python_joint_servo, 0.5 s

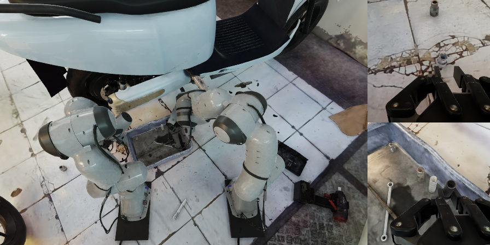R joints 37 21 6 -130 129 159 27, 414 116 78, 26 66 -70, 94 -35 2, 22. L joints 17 1 4 -162 74 133 23, 245 540 76, -25 66 -71, 94 34 -1, 32. Camera -188 14 1208, 47 0 -88, -2 -100 -1
right.servo_j([0.652, 0.371, 0.113, -2.269, 2.251, 2.779, 0.466])
right.gripper.move(0.022)
left.servo_j([0.300, 0.019, 0.063, -2.829, 1.294, 2.315, 0.397])
left.gripper.move(0.032)

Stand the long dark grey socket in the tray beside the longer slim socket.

right.servo_j([0.665, 0.404, 0.111, -2.232, 2.271, 2.797, 0.484])
right.gripper.move(0.000)
